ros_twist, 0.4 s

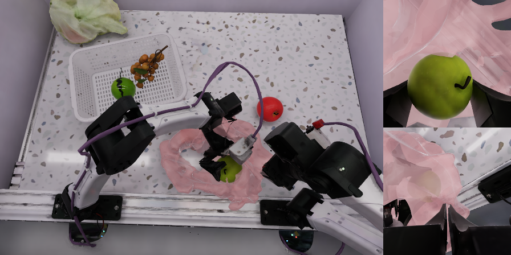R 98 -193 138, 28 6 -96, -65 -72 -24, 1. L 119 -108 33, -71 -50 -50, -67 71 23, 79. Camera -26 -13 798, 34 2 -94, 3 -100 -1

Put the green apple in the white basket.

right_twist: {linear: {x: 0.000, y: 0.000, z: 0.000}, angular: {x: 0.00, y: 0.00, z: 0.00}}
right_gripper: {position: 0.000}
left_twist: {linear: {x: 0.027, y: 0.059, z: 0.142}, angular: {x: 0.06, y: -0.03, z: 0.05}}
left_gripper: {position: 0.039}
